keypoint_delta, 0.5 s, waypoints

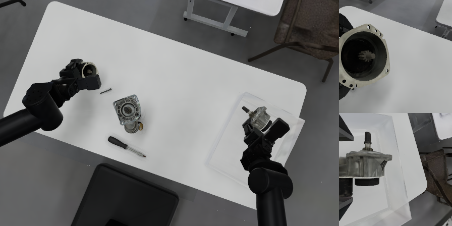R 340 1045 43, 33 83 45, 78 3 -63, 88. L -356 1066 285, 11 79 60, 14 59 -80, 63. Camera 1156, 0 99 10, 100 0 0

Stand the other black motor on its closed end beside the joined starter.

R500500500497500503504500497 L512492461486463557454519471
